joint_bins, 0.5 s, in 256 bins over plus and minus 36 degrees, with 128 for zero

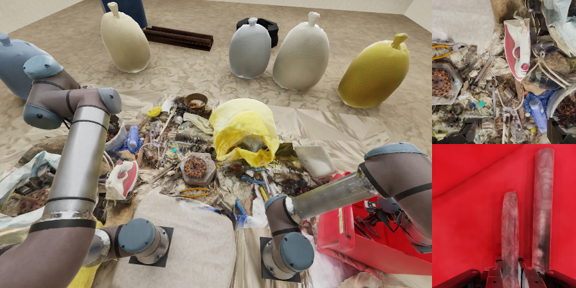R joints 11 -56 107 -131 -93 -118, 220 -798 45, -7 16 -98, -63 76 17, 20. L joints 105 -108 101 -97 -94 19, 375 505 497, 25 -2 -97, 7 100 0, 88. Camera -117 4 1051, 62 4 -78, 9 -100 2

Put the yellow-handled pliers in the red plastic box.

128 127 128 128 129 128 98 128 128 128 128 128 128 255
